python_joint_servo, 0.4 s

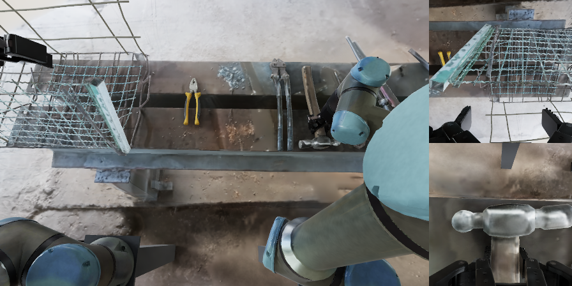R joints 67 -79 132 -144 -91 -24, 433 -345 12, 0 0 -100, -3 100 0, 35. L joints 71 -126 113 -103 -83 -15, 372 357 413, 45 -1 -89, 2 100 0, 88. Camera 73 -2 763, 38 2 -93, 2 -100 -1
right.servo_j([1.170, -1.377, 2.310, -2.513, -1.580, -0.423])
right.gripper.move(0.035)
left.servo_j([1.246, -2.207, 1.974, -1.805, -1.447, -0.263])
left.gripper.move(0.088)

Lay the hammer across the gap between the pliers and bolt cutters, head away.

right.servo_j([1.171, -1.422, 2.294, -2.451, -1.580, -0.422])
right.gripper.move(0.000)
